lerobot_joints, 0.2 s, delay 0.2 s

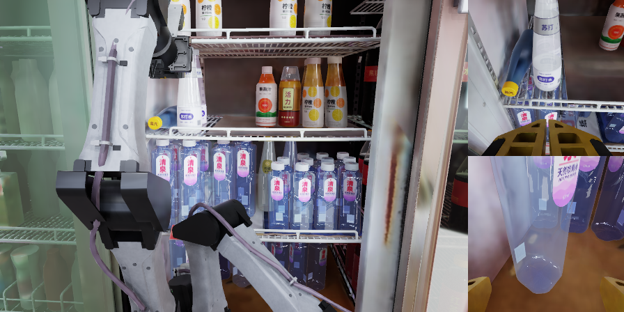R joints 54 148 49 82 38 8, 352 176 83, 94 27 -22, 28 -96 3, 80. L joints 3 72 139 -87 1 0, 206 151 668, 94 4 -34, 4 -100 0, 0. Camera -432 -16 651, 97 7 -22, 8 -100 0
{"right_j1.pos": 54.3, "right_j2.pos": 147.5, "right_j3.pos": 49.4, "right_j4.pos": 82.3, "right_j5.pos": 37.7, "right_j6.pos": 8.0, "right_grip.pos": 85, "left_j1.pos": 3.0, "left_j2.pos": 71.7, "left_j3.pos": 138.8, "left_j4.pos": -86.7, "left_j5.pos": 1.2, "left_j6.pos": 0.3, "left_grip.pos": 0}

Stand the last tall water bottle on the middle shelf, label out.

{"right_j1.pos": 41.1, "right_j2.pos": 143.2, "right_j3.pos": 43.0, "right_j4.pos": 86.4, "right_j5.pos": 3.4, "right_j6.pos": -0.6, "right_grip.pos": 85, "left_j1.pos": 3.0, "left_j2.pos": 71.7, "left_j3.pos": 138.8, "left_j4.pos": -86.7, "left_j5.pos": 1.2, "left_j6.pos": 0.3, "left_grip.pos": 0}
